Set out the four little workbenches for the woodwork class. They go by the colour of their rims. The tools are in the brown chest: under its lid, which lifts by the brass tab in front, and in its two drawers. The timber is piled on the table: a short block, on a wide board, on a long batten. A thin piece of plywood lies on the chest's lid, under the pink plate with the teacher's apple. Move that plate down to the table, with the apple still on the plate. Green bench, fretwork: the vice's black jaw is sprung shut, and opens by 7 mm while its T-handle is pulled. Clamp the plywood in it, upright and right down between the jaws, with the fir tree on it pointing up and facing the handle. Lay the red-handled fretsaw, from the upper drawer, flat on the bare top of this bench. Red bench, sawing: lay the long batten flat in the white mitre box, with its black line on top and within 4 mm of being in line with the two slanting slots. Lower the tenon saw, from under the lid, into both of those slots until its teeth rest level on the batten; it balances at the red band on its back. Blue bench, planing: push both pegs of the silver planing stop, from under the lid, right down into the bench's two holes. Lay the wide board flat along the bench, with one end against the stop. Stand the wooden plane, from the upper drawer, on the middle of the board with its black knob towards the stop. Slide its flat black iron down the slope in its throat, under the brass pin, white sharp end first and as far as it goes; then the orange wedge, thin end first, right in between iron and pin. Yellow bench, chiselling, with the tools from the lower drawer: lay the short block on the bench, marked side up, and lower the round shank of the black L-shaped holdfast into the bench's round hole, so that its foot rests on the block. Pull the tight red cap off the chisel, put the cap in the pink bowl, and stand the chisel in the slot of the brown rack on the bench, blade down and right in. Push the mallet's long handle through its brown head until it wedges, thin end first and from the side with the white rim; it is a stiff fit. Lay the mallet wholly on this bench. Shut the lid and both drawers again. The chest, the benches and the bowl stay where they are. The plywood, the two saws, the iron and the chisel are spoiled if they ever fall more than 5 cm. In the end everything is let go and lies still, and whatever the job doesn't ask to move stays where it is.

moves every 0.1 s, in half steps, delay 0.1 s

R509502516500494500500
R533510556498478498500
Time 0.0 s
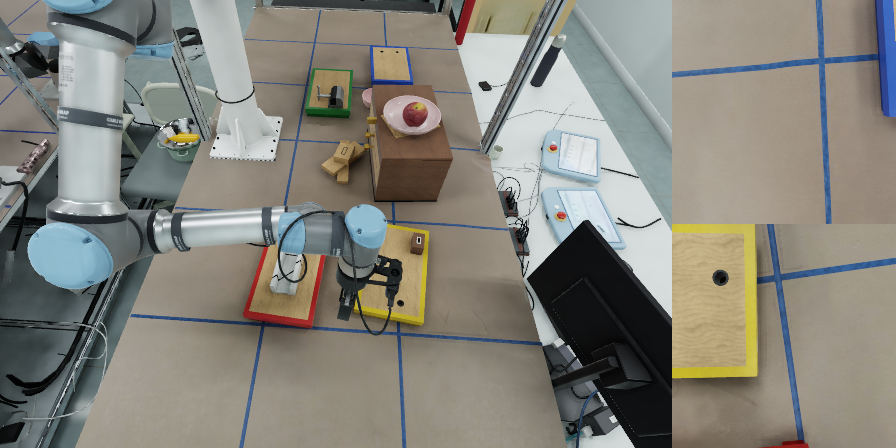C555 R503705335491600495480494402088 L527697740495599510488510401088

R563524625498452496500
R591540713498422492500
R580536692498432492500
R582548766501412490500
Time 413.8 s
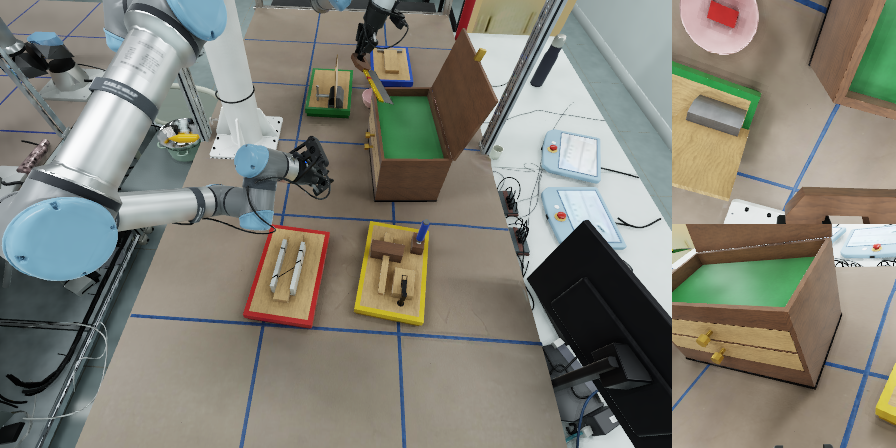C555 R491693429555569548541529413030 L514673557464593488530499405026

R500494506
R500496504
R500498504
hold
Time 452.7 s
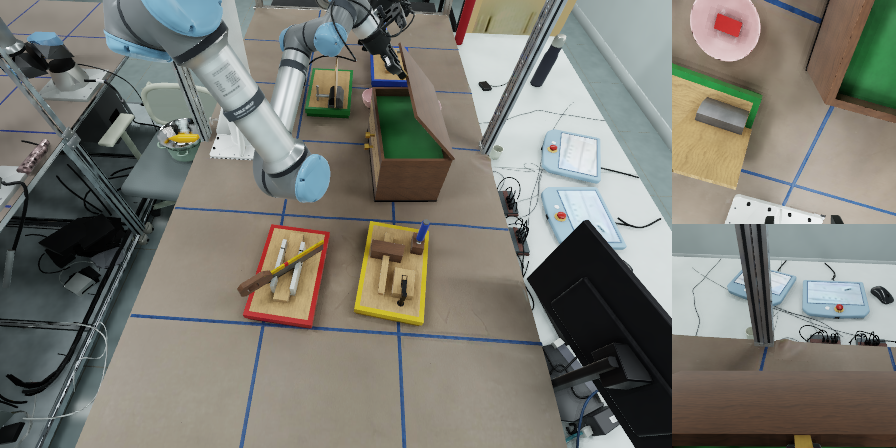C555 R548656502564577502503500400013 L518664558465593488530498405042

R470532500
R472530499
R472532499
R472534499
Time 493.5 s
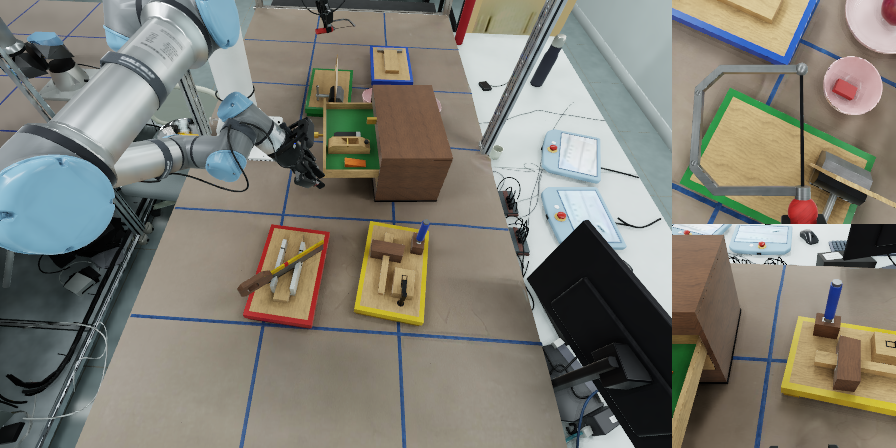C555 R487685416561579502502500400037 L486675611517599499537492407020

hold
L502512496
L505546490500502502490
L509596483
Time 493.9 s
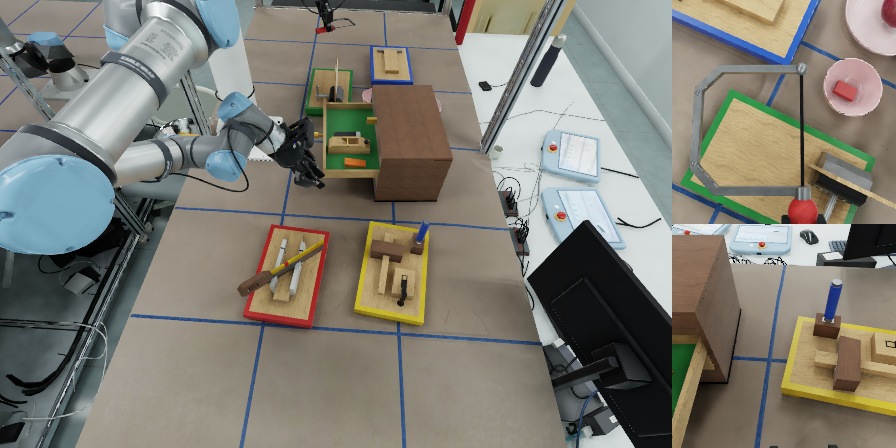C555 R487685416561579502502500400037 L486675612518598498537492407020

L509658485502504506490
L504712494502506508490
L491752511504506508490
L489706515504506506490
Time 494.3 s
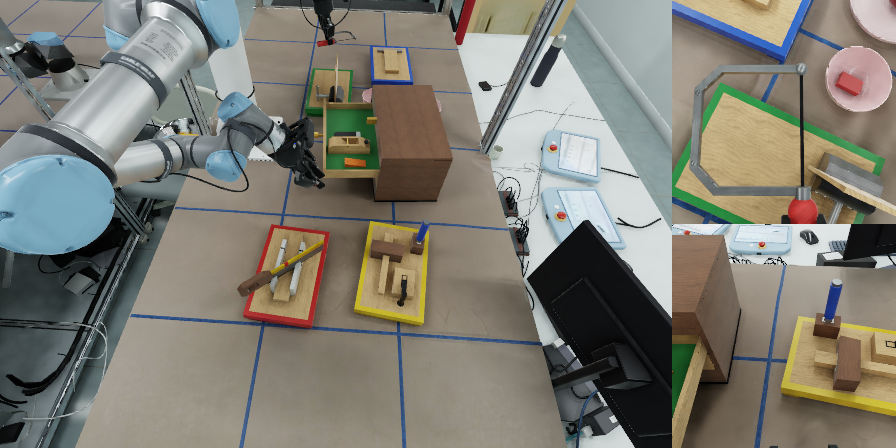C555 R487685416561579502502500400037 L488691610516599499536493407020

L476712533504506506490
L467706550502506506490
L461694558502506506490
L463660556502504506490
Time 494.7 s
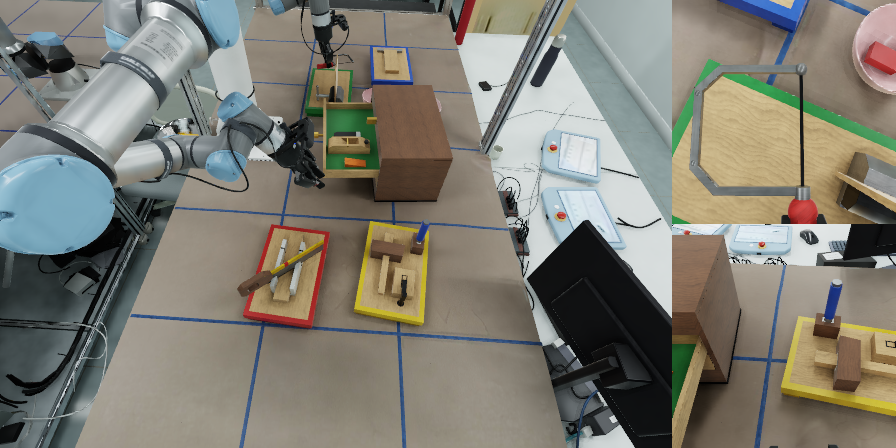C555 R487685416561579502502500400037 L486716613514599500533495406020

L472612544
L481568527
L489538515
L494520508
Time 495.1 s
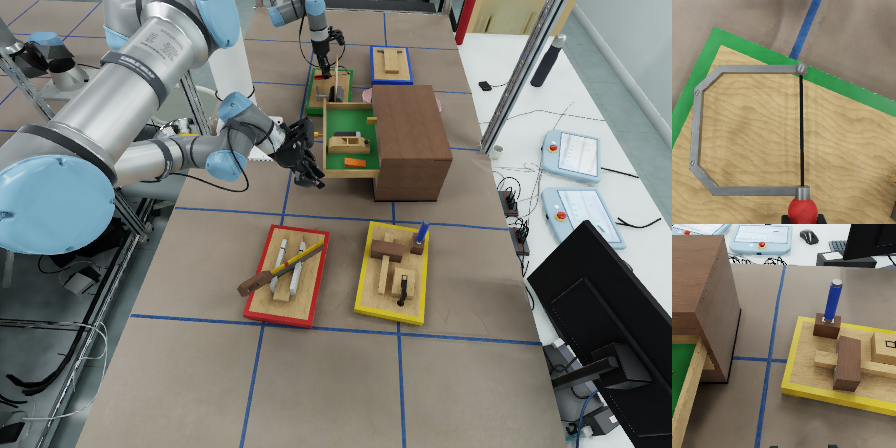C555 R487685416561579502502500400037 L482731618512599500532496405020

L496512504
L496508502
L498506502
hold
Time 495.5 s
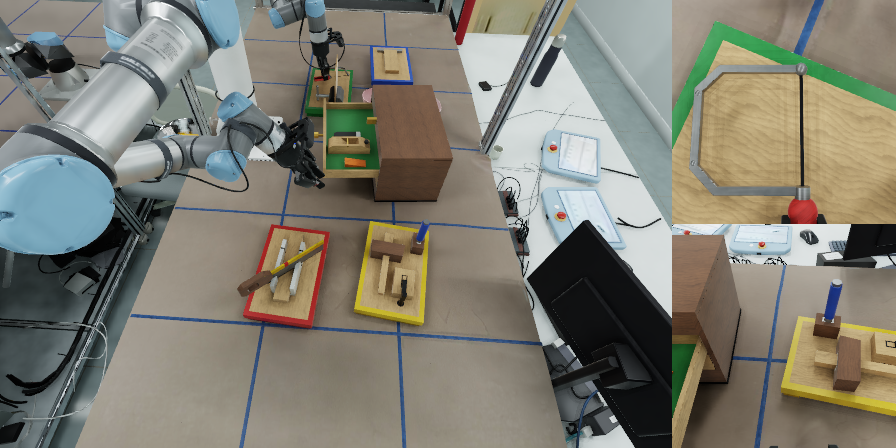C555 R487685416561579502502500400037 L482733619512599500532496405020

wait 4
L500502498
L500506498
L500510498
L500512498
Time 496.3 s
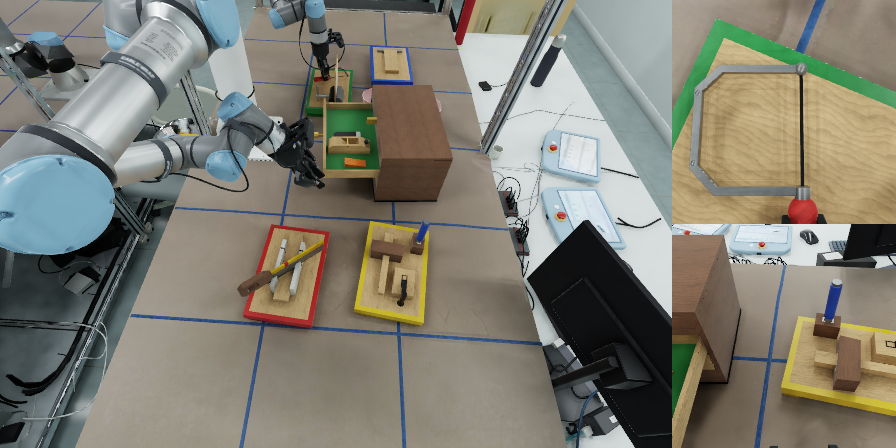C555 R487685416561579502502500400037 L481734619511599501532497405020

L500512498
L500512498
L500510498
L500510498
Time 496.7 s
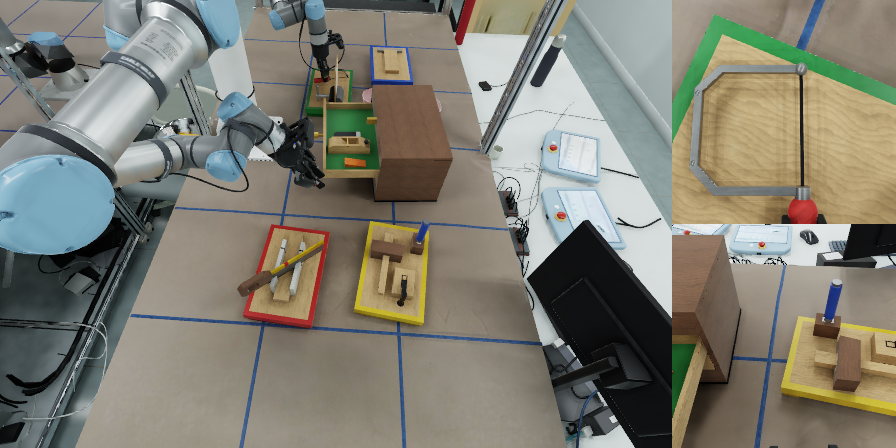C555 R487685416561579502502500400037 L481735619511599501532497405020

L500508498
L500508500
L500508500
L500508500
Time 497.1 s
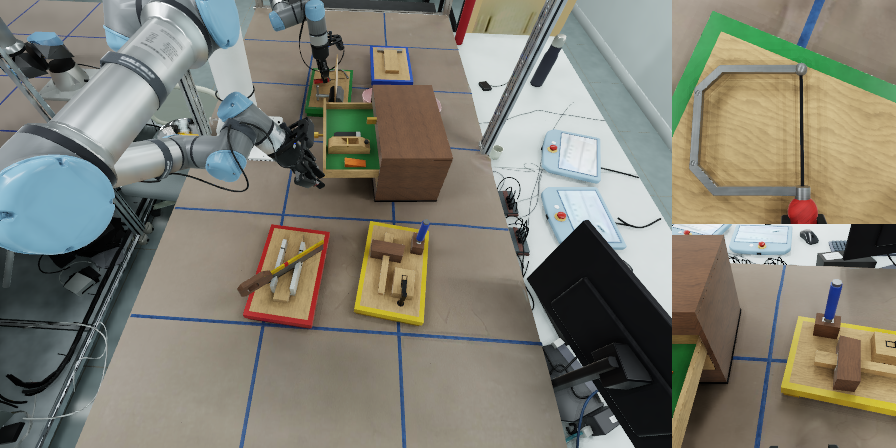C555 R487685416561579502502500400037 L481736619511599501532497405020

L500508500
L500508500498500498490
L500508498
L500508500
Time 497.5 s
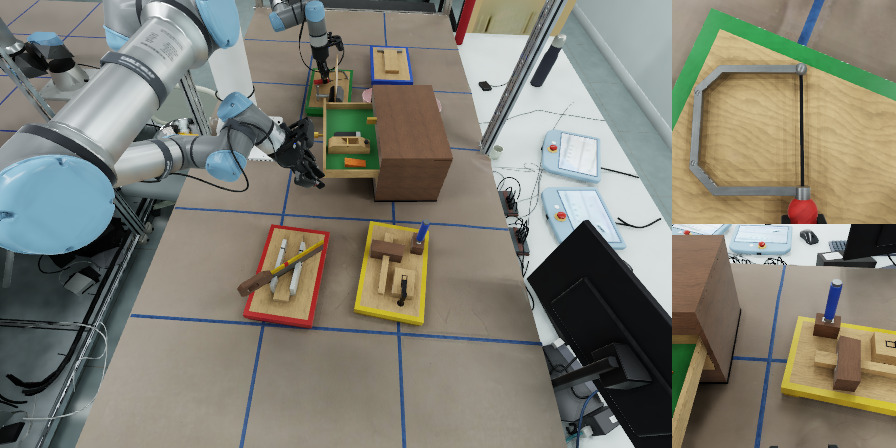C555 R487685416561579502502500400037 L481737619511599500532497405020

L500508500
L500508500
L500506500
L500504502
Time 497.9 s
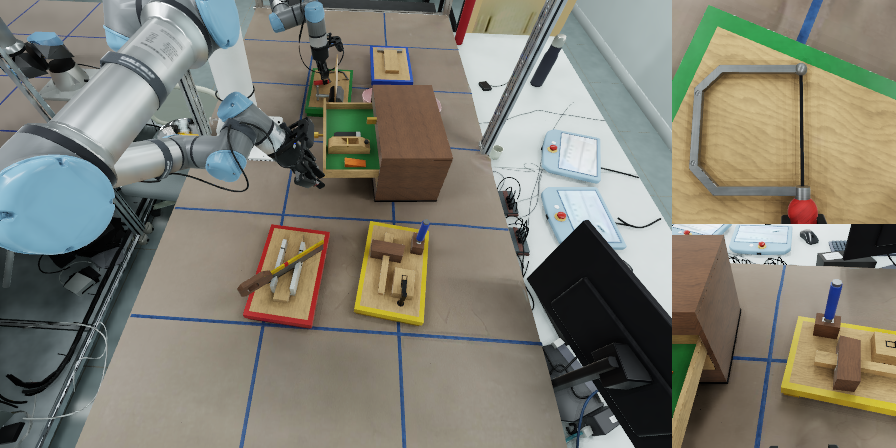C555 R487685416561579502502500400037 L481738619512599500532496405020

hold
hold
hold
L500502502500500500524
L500502502500500500524
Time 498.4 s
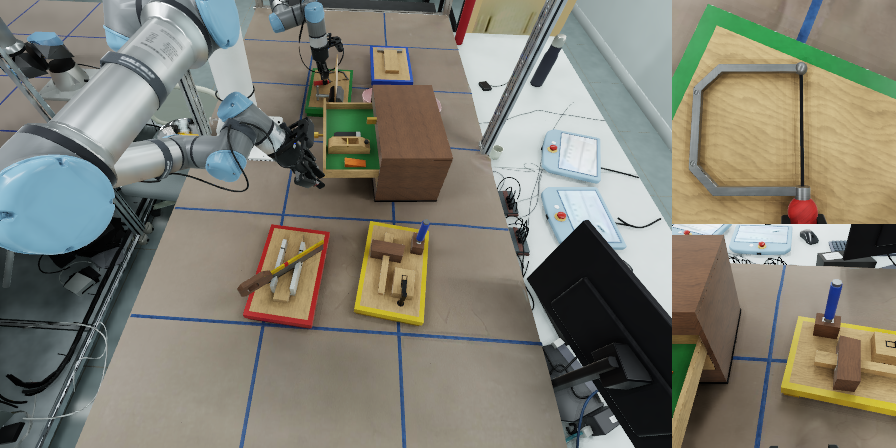C555 R487685416561579502502500400037 L481738619512599499532495405020

L500502502500500500524
L500502502502500500524
L500500500500500500517
hold
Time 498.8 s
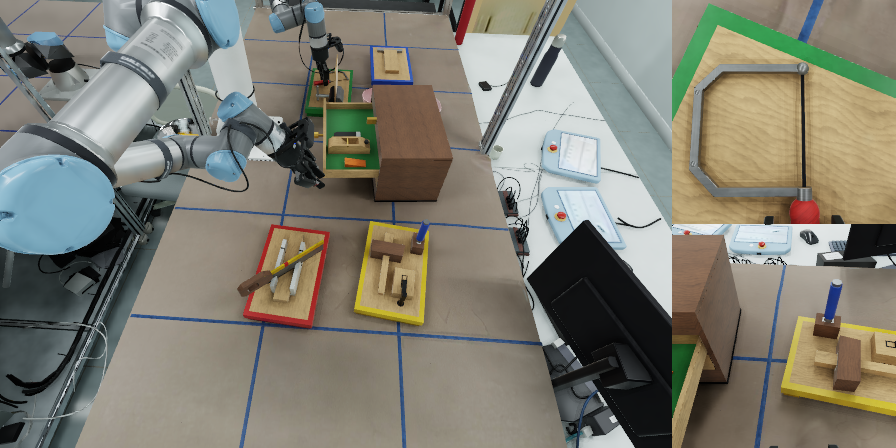C555 R487685416561579502502500400037 L481739619512599500532496405043

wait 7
L498488500
L498478500
L496466500
L496460502
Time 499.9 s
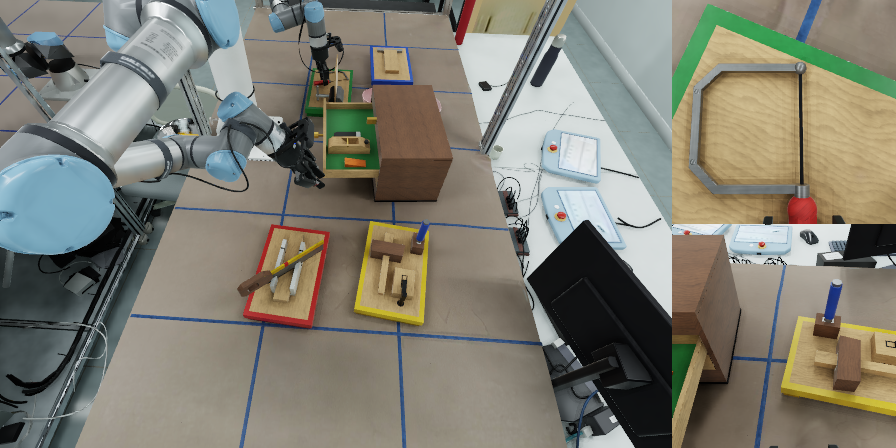C555 R487685416561579502502500400037 L481738619512599499532495405044

L496464502
L496462504
L496462504
L496470504
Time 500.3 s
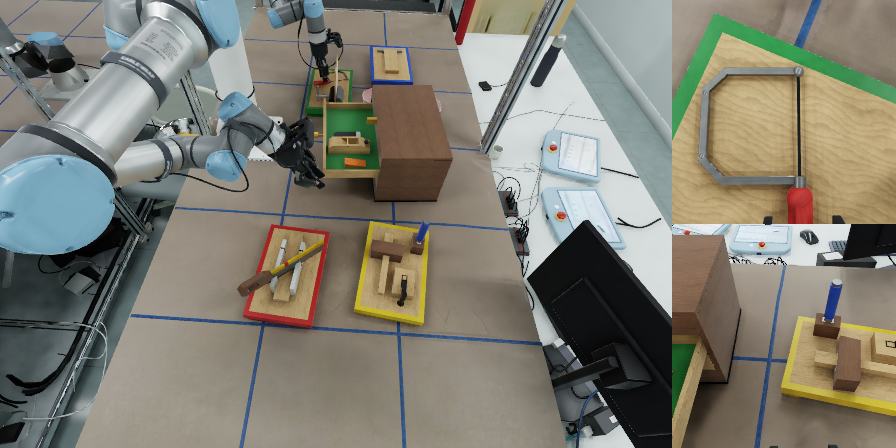C555 R487685416561579502502500400037 L480733619512599499532495405044

L498480504
L500488502502500500520
L500494502502500500520
L500498502502500500520
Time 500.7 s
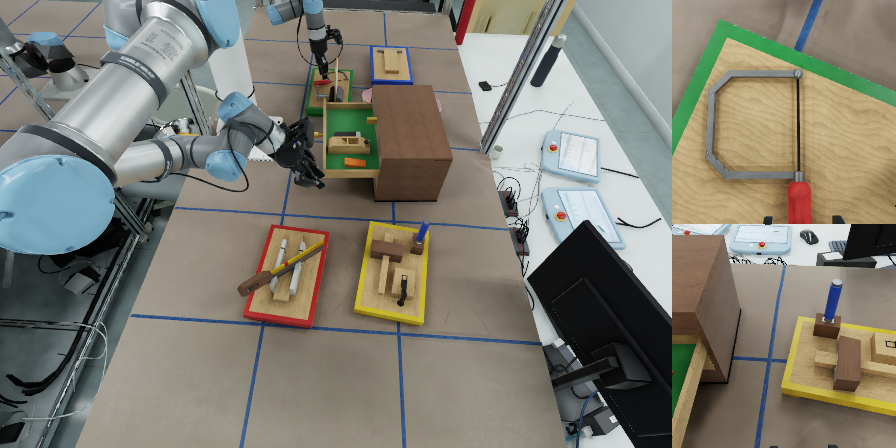C555 R487685416561579502502500400037 L480730619512599499532495405044

L500498502500500500520
L502498500500500500507
hold
hold
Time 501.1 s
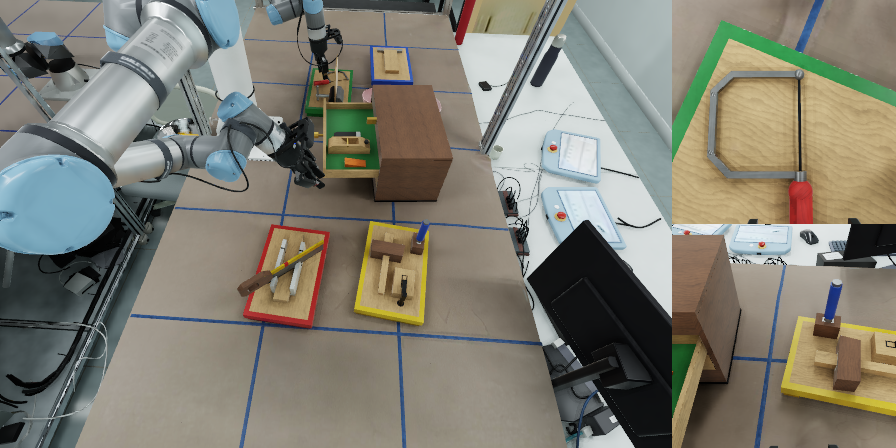C555 R487685416561579502502500400037 L480730619512599500532496405064

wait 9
L499496488
L502478456498504504500
L501452410496506508500
L501414362495510514500
L499376324493514518500
L494342304491516520500
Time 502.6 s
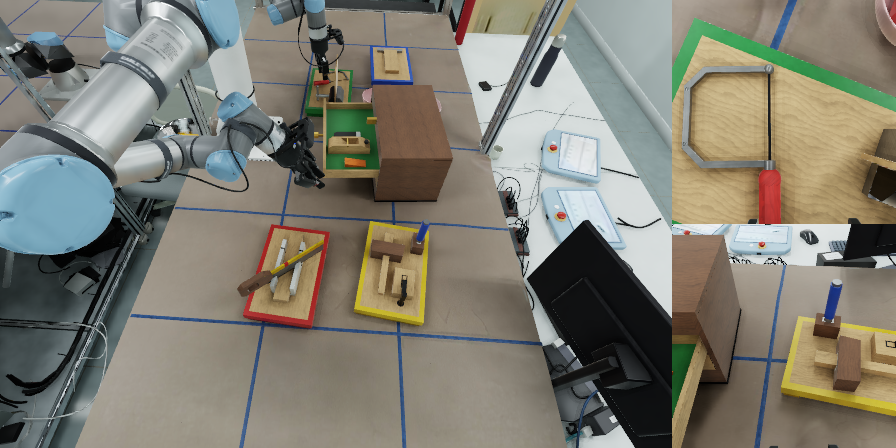C555 R487685416561579502502500400037 L480725610509600498530496405064

L494366346493514516500
L488352352491514517500
L483348369491514515500
L480348383491512515500
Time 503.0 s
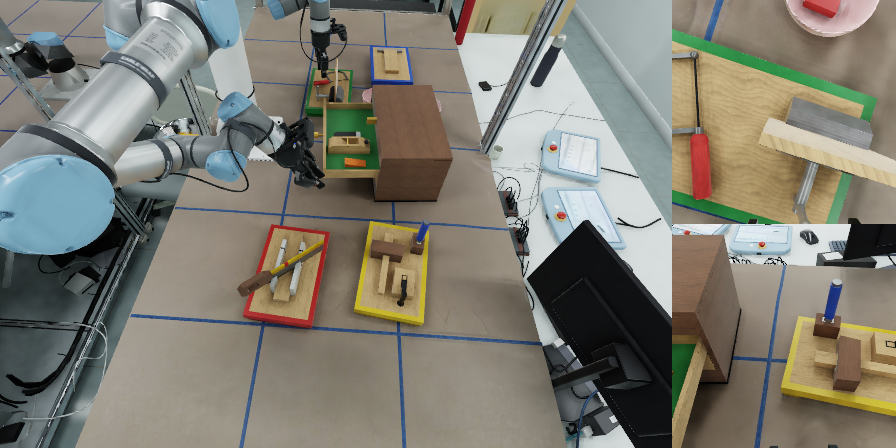C555 R487685416561579502502500400037 L480708589501600495524495403064

L479372407493510512500
L485408439494508508500
L490444464496504504500
L495470482
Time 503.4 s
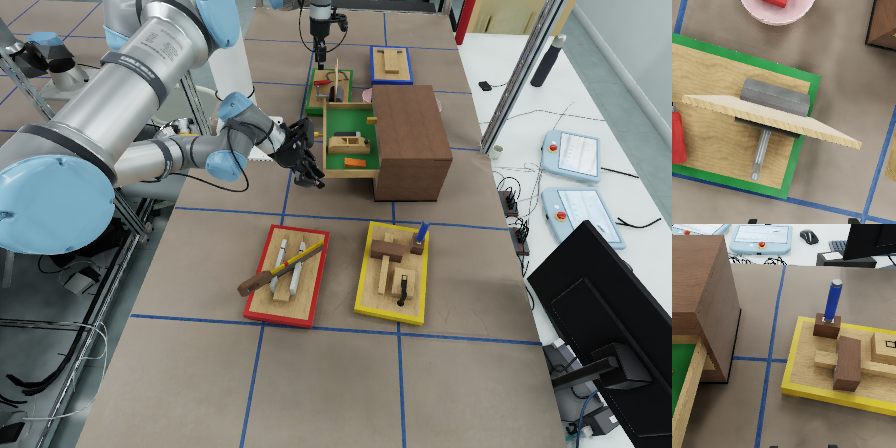C555 R487685416561579502502500400037 L477693577495600492520493402064

L498484492
L498492496
L500496498
hold
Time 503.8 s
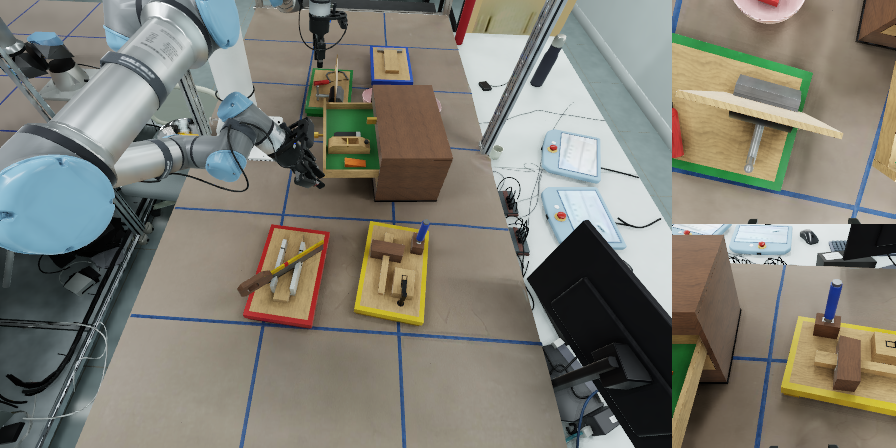C555 R487685416561579502502500400037 L477690575495599491520492402064

hold
L504504494
L514516471502502498500
L529532438502504498500
L547550395504506496500
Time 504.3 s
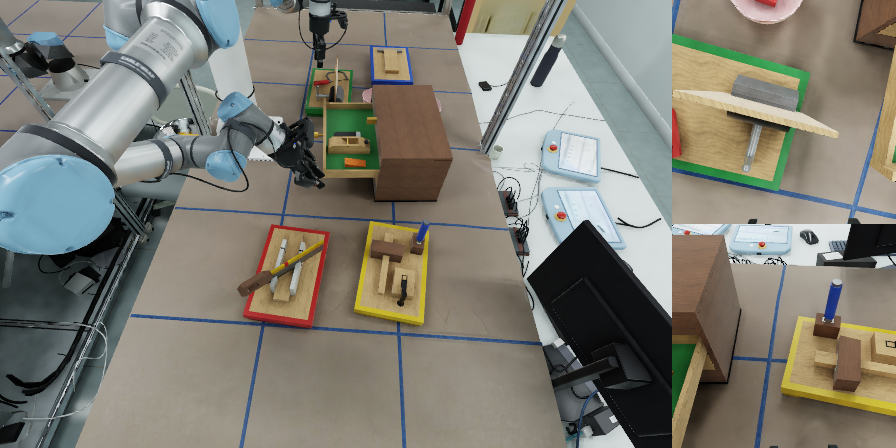C555 R487685416561579502502500400037 L478690574495599491520492402064

L560566353506508494500
L572574312506510492500
L576576280507512490500
L577570254507514490500
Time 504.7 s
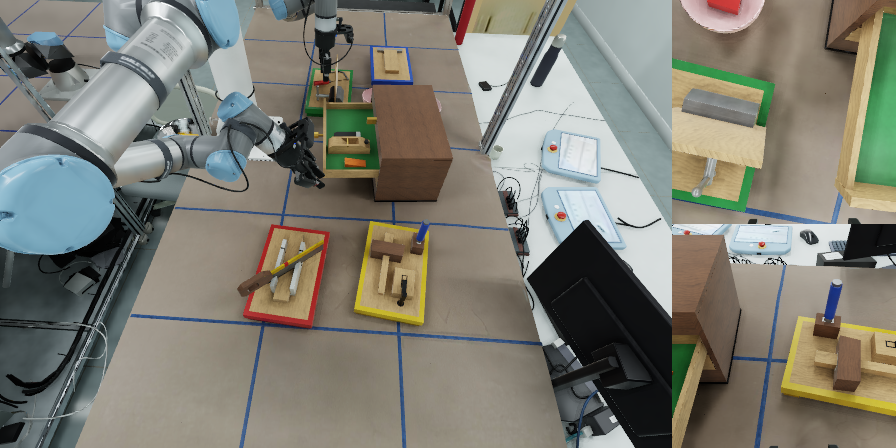C555 R487685416561579502502500400037 L485697558497600493517493402064

L558552305506512492500
L553542295506512492500
L547530287507512490500
L544520273507514490500
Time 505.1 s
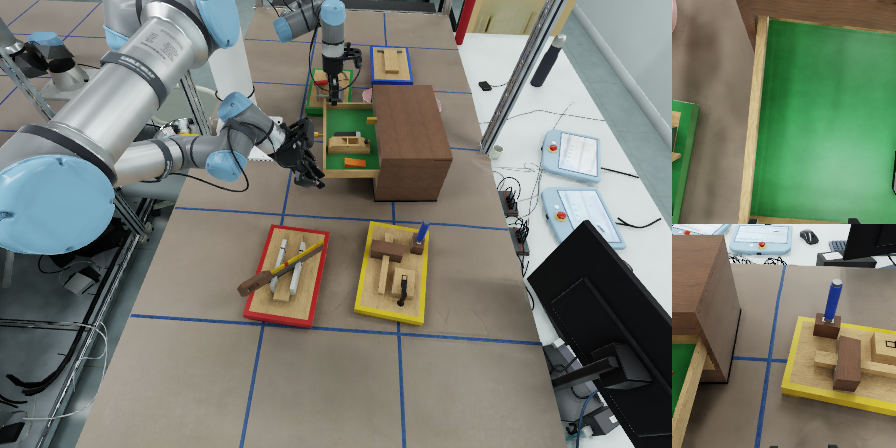C555 R487685416561579502502500400037 L493704532501600495511495401064

L538510268507514490500
L530498278507514490500
L522490305508512492500
L514486339506510492500
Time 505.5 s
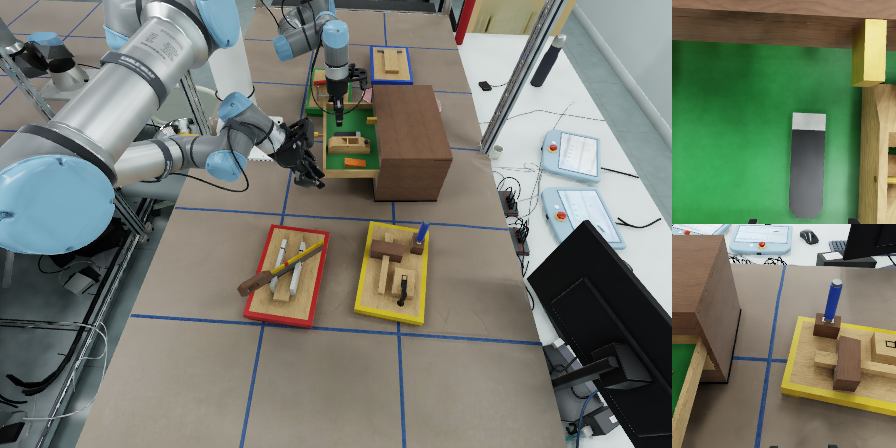C555 R487685416561579502502500400037 L498706506505600498506498400064

L508486381504508494500
L502490424502506496500
L500496456
L499500476
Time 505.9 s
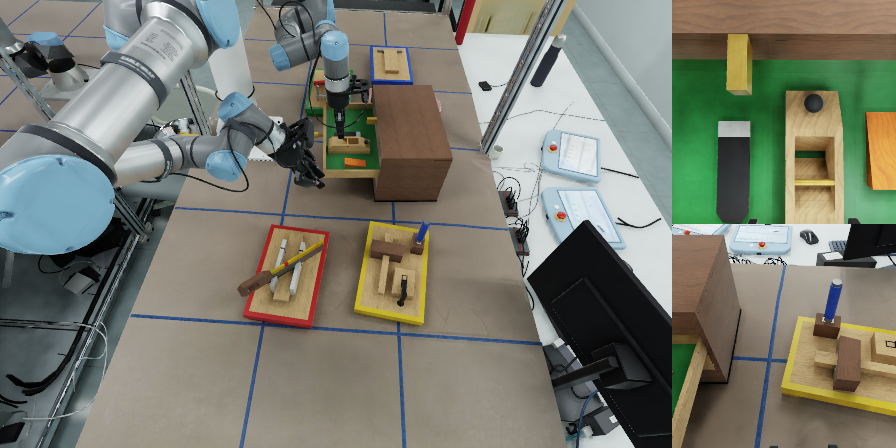C555 R487685416561579502502500400037 L500704490508600500502500400064

L497502488
L498504494
L496504496
L496504498
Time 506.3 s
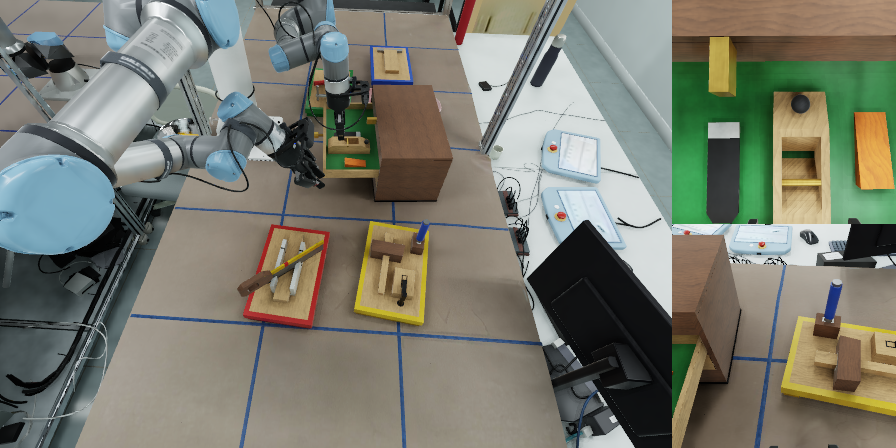C555 R487685416561579502502500400037 L500703488509600500502500400064

hold
hold
hold
hold
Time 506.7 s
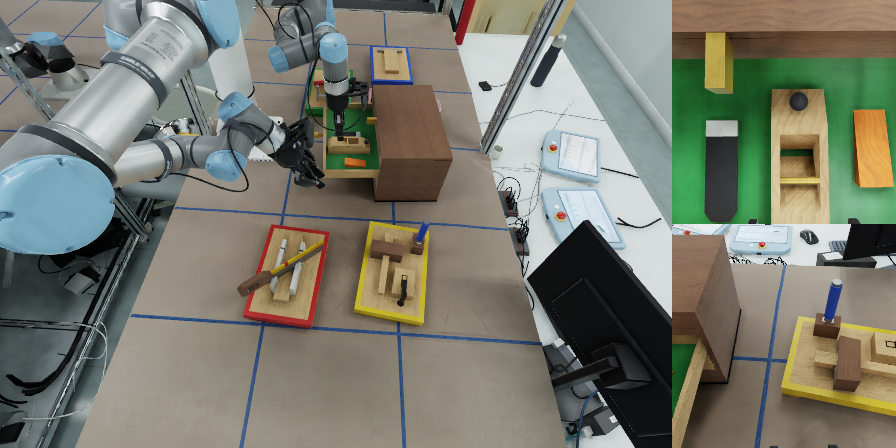C555 R487685416561579502502500400037 L499704487509600500501500400064

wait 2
L510504501
L518510501
L524516501
L530520500
L530520500
L524522501
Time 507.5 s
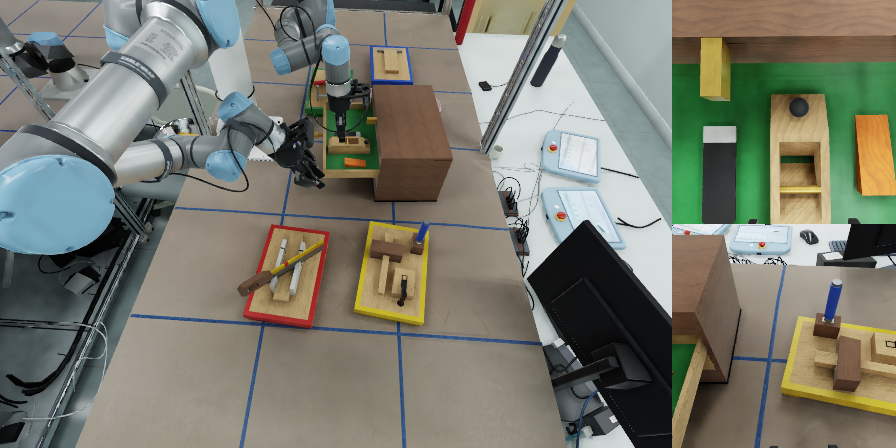C555 R487685416561579502502500400037 L501706488508600500501500400064

L520522499
L516522499
L512522499
L510516501
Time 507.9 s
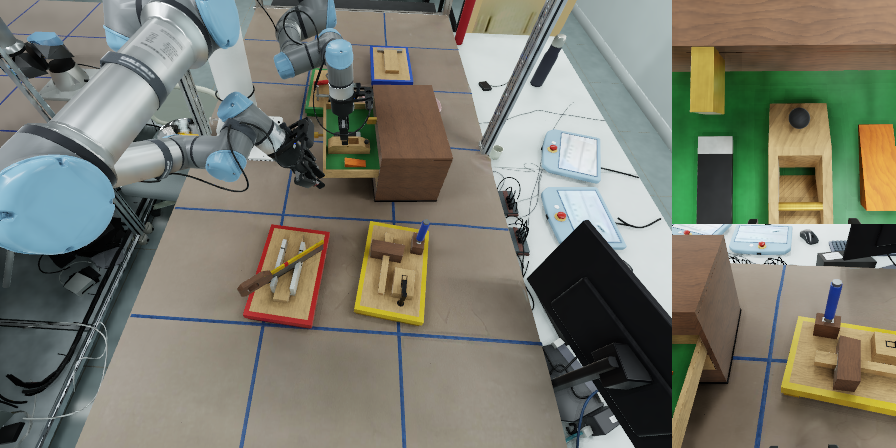C555 R487685416561579502502500400037 L503709487508600500501500400064

L508516502
L508516504
L506516504
L506518504
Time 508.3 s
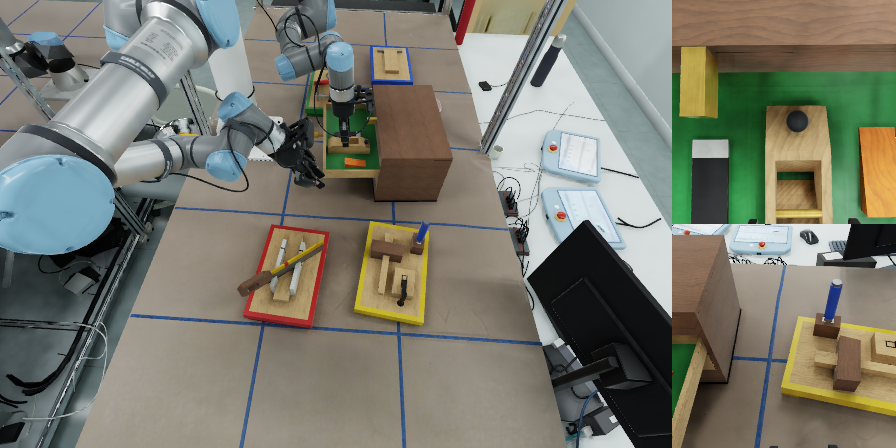C555 R487685416561579502502500400037 L504710487509600500501499400064

L506516504
L504516504
L504516504
L504514504
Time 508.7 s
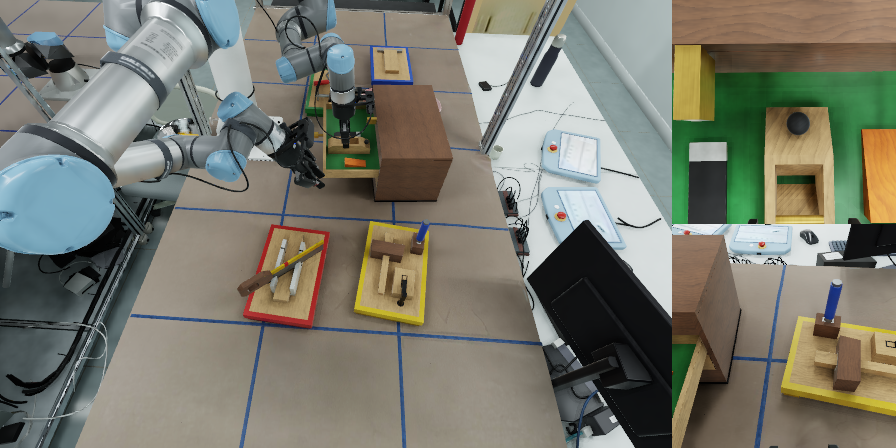C555 R487685416561579502502500400037 L504712487509600500501499400064

L502512504
L502512504
L502512504
L502512502
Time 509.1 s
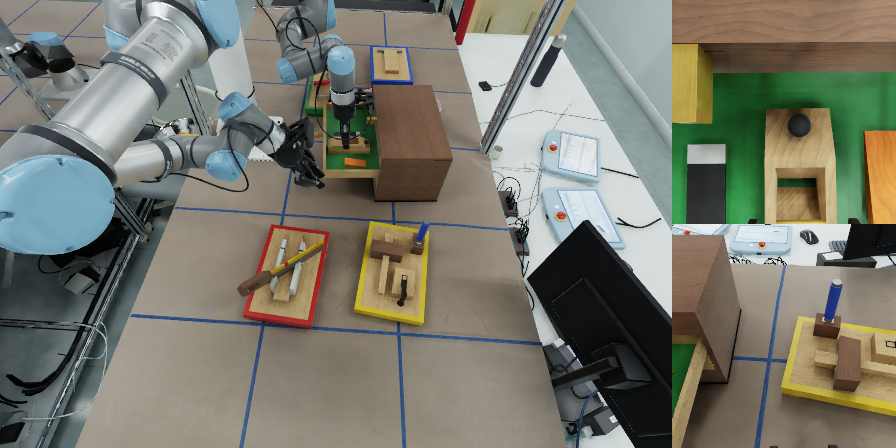C555 R487685416561579502502500400037 L505713487509600500501499400064

L502512502
L500512502
L500512502
L500512502
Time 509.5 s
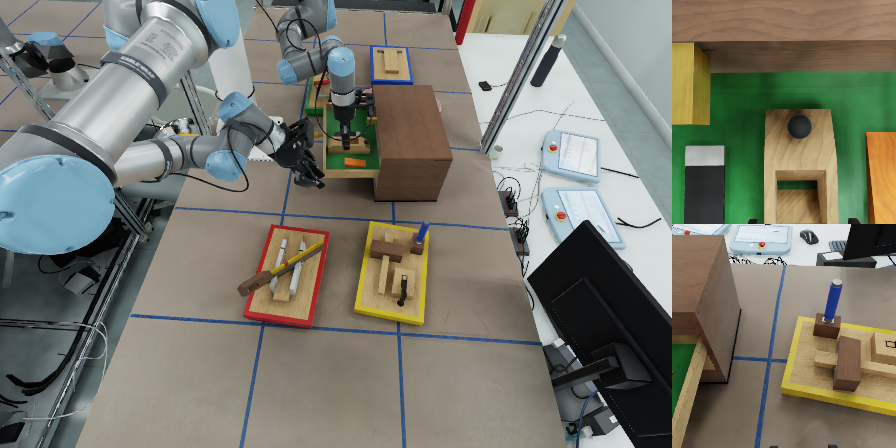C555 R487685416561579502502500400037 L505714487509600500501499400064

L500512504
L500512504
L500512504
L502510504
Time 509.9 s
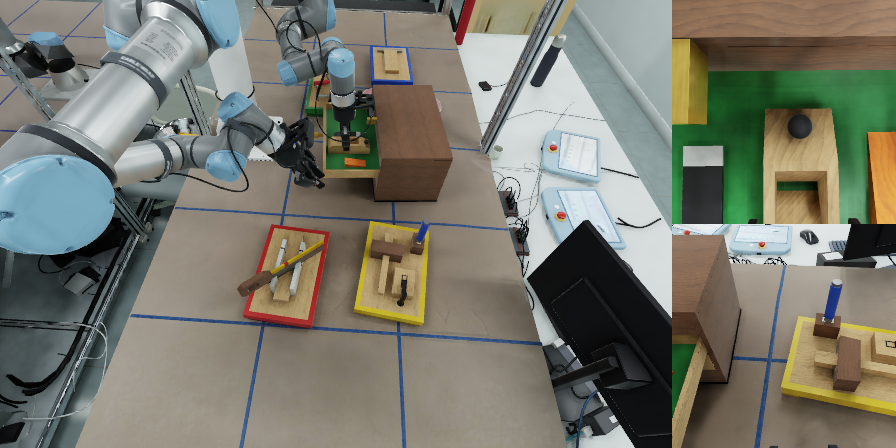C555 R487685416561579502502500400037 L505715487509600500501499400064

L502508502
L500506502
L500506502
L500504502
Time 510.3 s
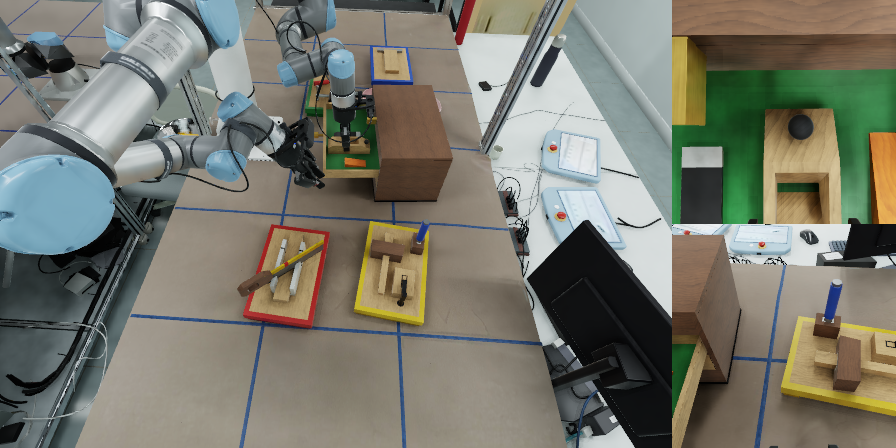C555 R487685416561579502502500400037 L505716487509600500501500400064

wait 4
L500500500500498500460
L500500500500498500460
L500500500500498500460
hold
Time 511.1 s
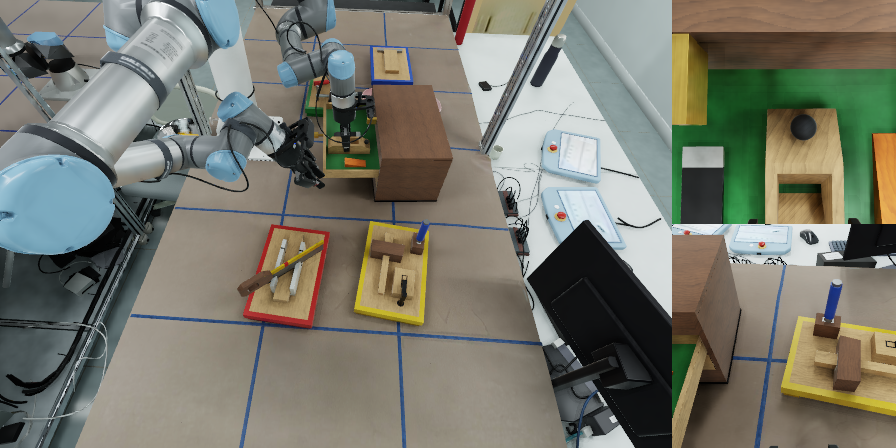C555 R487685416561579502502500400037 L505716487509600500502500400057

L500498500500500500460
L500498500500500500460
L500498500500500500460
hold
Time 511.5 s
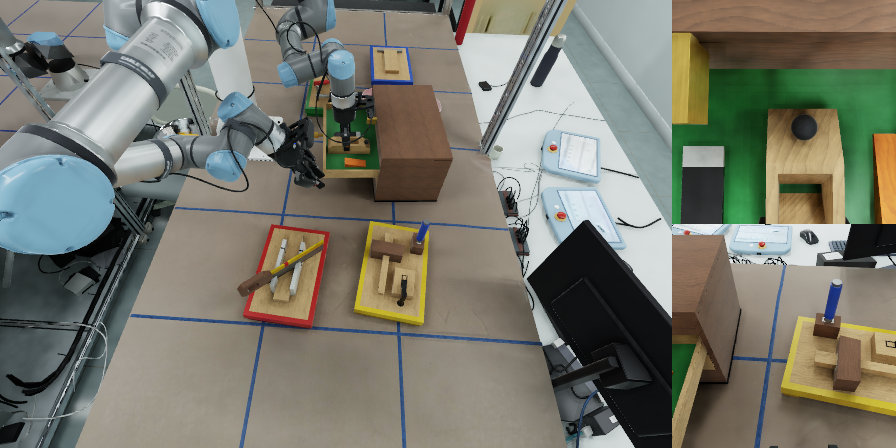C555 R487685416561579502502500400037 L505716488509600500502500400049

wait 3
L500490500
L500482498
L500470498
L502460498
L502462496
L504458496
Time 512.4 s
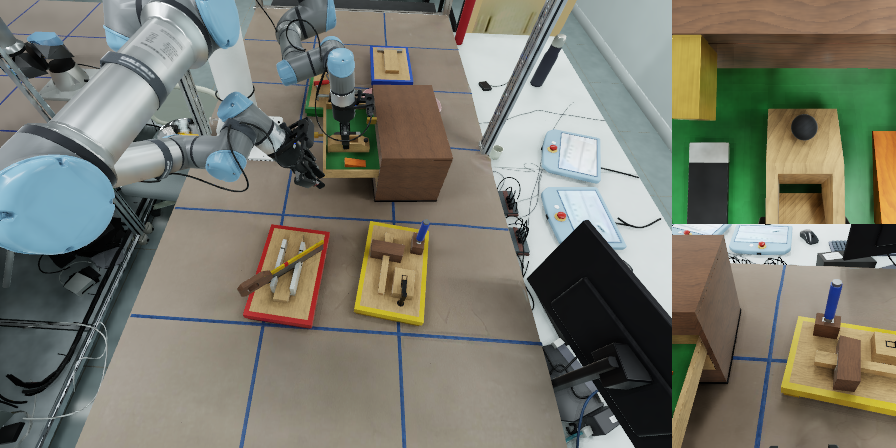C555 R487685416561579502502500400037 L504714488508600501502500400049

L504456496
L504464498
L504460498
L504456498
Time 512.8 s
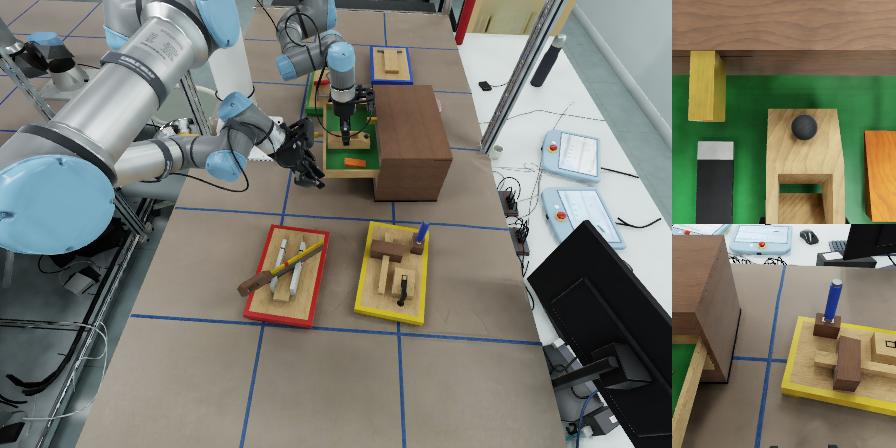C555 R487685416561579502502500400037 L504709488508600500502500400049

L504462498
L504462496
L504462496
L504470496
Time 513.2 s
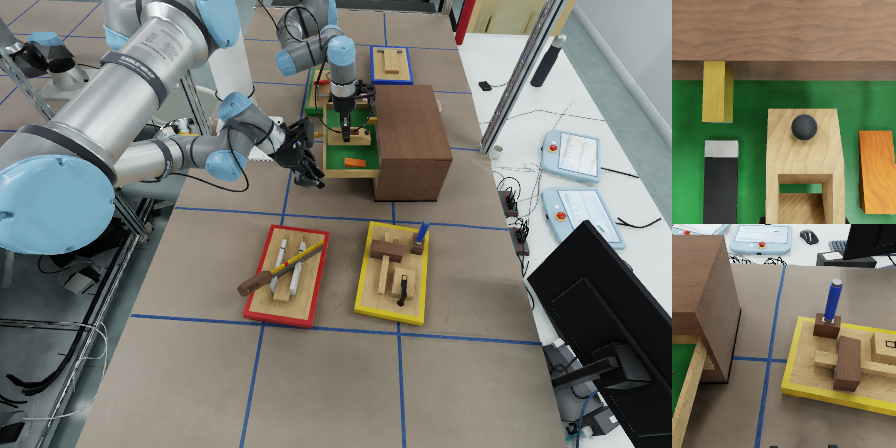C555 R487685416561579502502500400037 L505705488508600500502500400049

L504478496
L504484498
L504490498
L502492498
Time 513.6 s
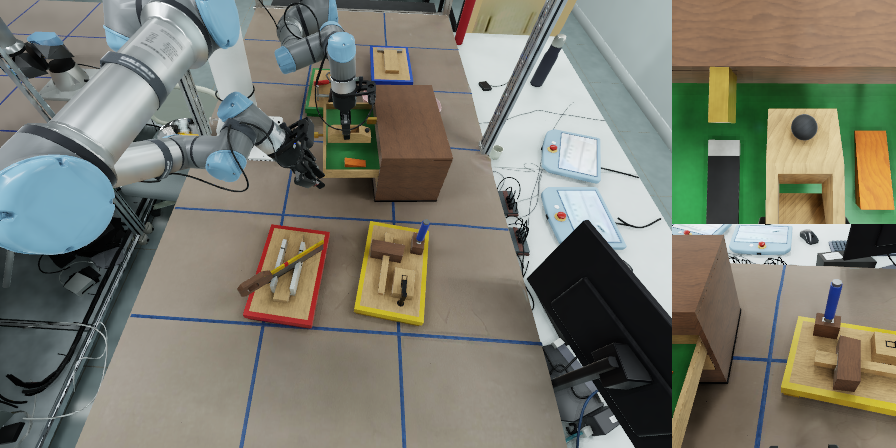C555 R487685416561579502502500400037 L505703488508600500502500400049

L502494498
L502494498
L502496498
hold
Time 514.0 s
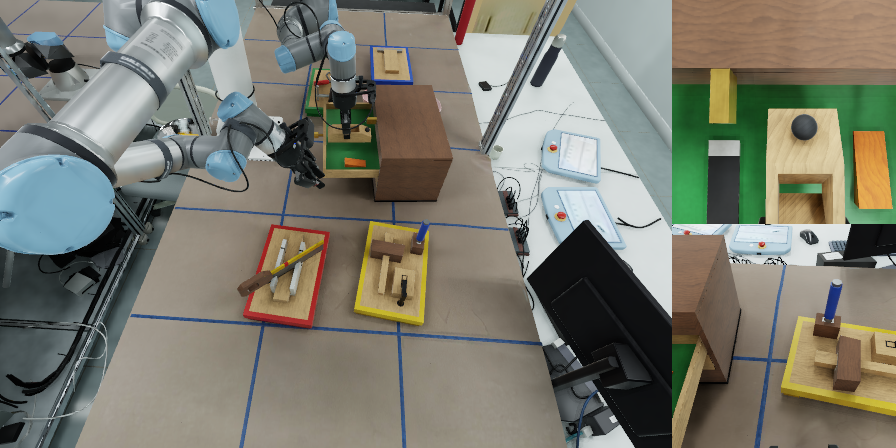C555 R487685416561579502502500400037 L505702488508600500502500400049

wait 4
L486478507502498498490
L453424527506492494490
L425374552507488490490
L413362561507486488490
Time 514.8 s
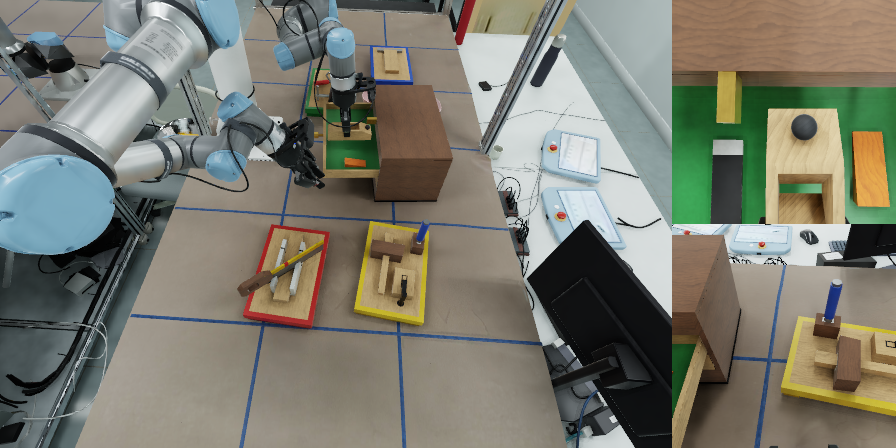C555 R487685416561579502502500400037 L504699489510600501503500400049

L431388554505490490490
L452426539504492494490
L473462523
L485484513
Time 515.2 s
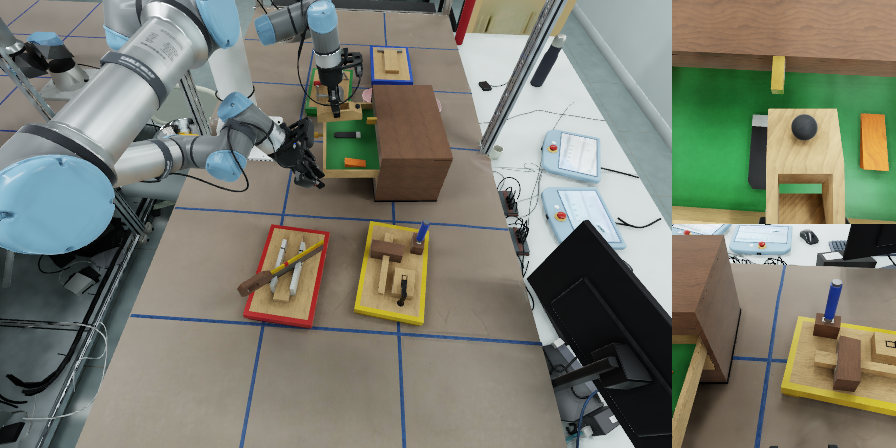C555 R487685416561579502502500400037 L495684494514599503508502400049

L492496508
L494500504
L496502502
L498504502
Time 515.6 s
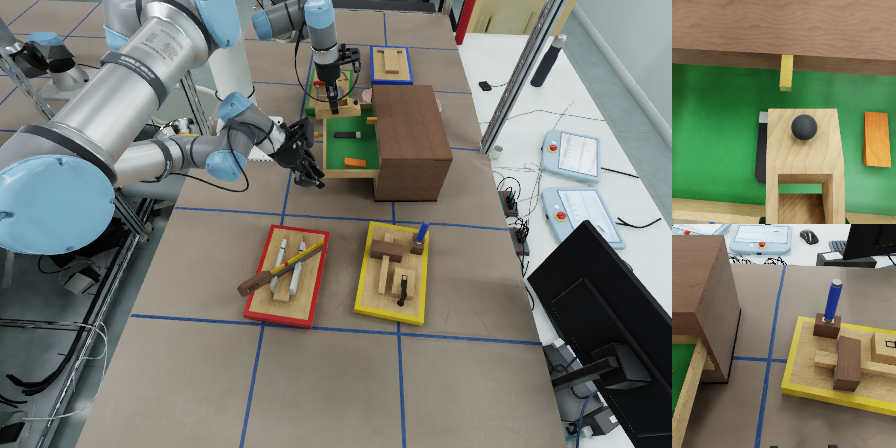C555 R487685416561579502502500400037 L494683495514599504509503400049

L500504502
L500504500
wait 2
L513506519500494500490
L542516576500478500490
L580526656498452498490
L615526748498426498490
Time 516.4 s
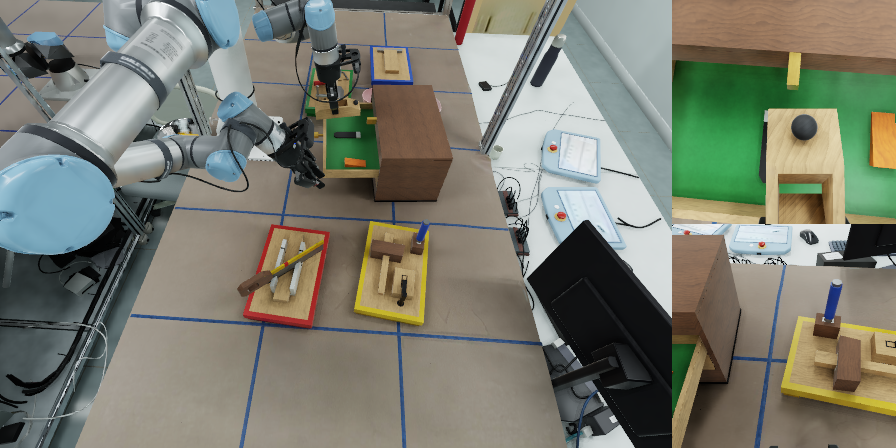C555 R487685416561579502502500400037 L495684499514599505512503401049

L600520719498434498490
L605510775496418496490
L575502708496438498490
L573490752494424496490
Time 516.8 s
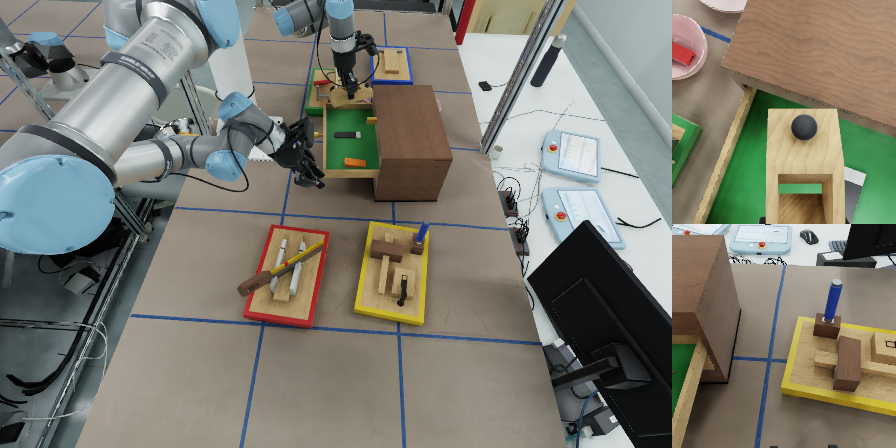C555 R487685416561579502502500400037 L508687526513599508540502408049

L565476777494418496490
L548476726494432496490
L536470722494434496490
L521472677496446496490
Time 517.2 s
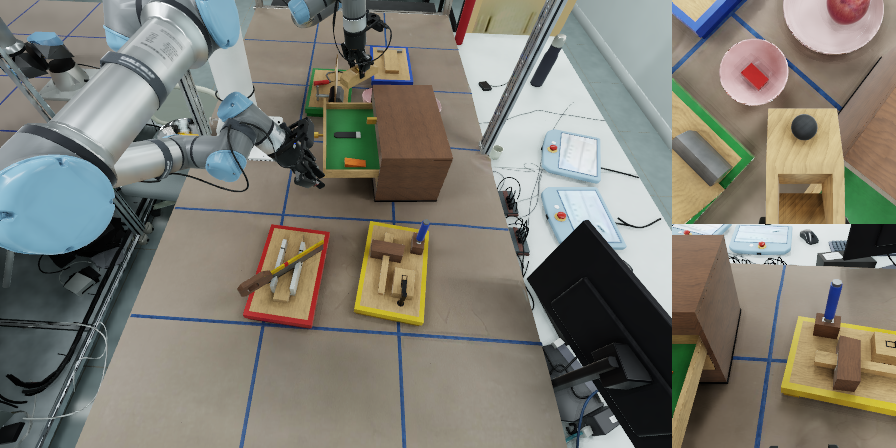C555 R487685416561579502502500400037 L515686556511599509566499425049

L513476626496462498490
L506482580498476498490
L502488542498486498490
L501492520500494500490
